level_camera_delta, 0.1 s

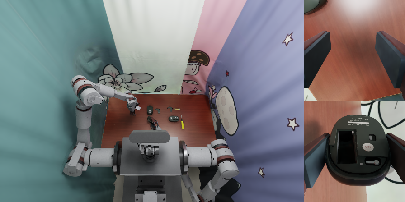R -19 1267 454, -43 28 86, 7 -94 34, 57. L -146 1146 490, 6 100 4, -40 6 -91, 49. Camera 1346, -1 89 46, 100 1 0

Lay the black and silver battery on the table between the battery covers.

R498501498485509529460 L512506495500505499501
